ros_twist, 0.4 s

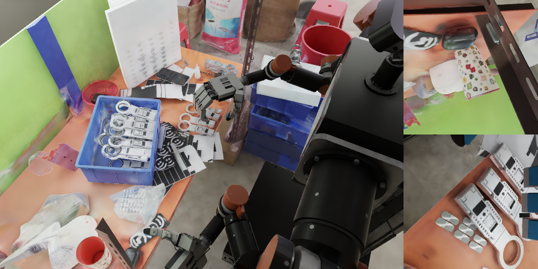R 446 -145 57, -2 11 -99, -96 -29 -1, 69, tips -100 -54 143, -119 -140 144, -90 -154 141, -64 -172 138. L 386 485 148, 94 2 -33, -13 95 -30, 144, tips -105 35 147, -157 205 127, -127 222 126, -95 234 127. Camera 128 617 1039, 28 -53 -80, -88 -47 0

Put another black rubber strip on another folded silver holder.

right_twist: {linear: {x: 0.009, y: -0.020, z: -0.005}, angular: {x: 0.00, y: 0.00, z: -0.07}}
right_gripper: {position: 0.070}
right_thumb: {thumb_x: 0.000, thumb_y: 0.000, thumb_z: 0.000}
right_index: {index_x: 0.000, index_y: 0.000, index_z: 0.000}
right_middle: {middle_x: 0.000, middle_y: 0.000, middle_z: 0.000}
right_ring: {ring_x: 0.000, ring_y: 0.000, ring_z: 0.000}
left_twist: {linear: {x: 0.000, y: 0.000, z: 0.000}, angular: {x: 0.00, y: 0.00, z: 0.00}}
left_gripper: {position: 0.144}
left_thumb: {thumb_x: 0.000, thumb_y: 0.000, thumb_z: 0.000}
left_index: {index_x: 0.000, index_y: 0.000, index_z: 0.000}
left_middle: {middle_x: 0.000, middle_y: 0.000, middle_z: 0.000}
left_ring: {ring_x: 0.000, ring_y: 0.000, ring_z: 0.000}
